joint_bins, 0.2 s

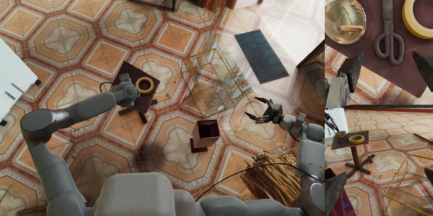R joints -44 14 -5 53 75 18 -76, 498 -502 462, 62 74 -25, 77 -64 1, 101. L joints -28 -61 77 -86 -149 14 -63, 618 106 363, 42 6 -90, 14 -99 0, 66. Camera 40 -46 1511, 40 -2 -92, -3 -100 1

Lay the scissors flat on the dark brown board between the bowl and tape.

128 128 128 128 128 128 128 255 121 145 120 107 124 131 117 170
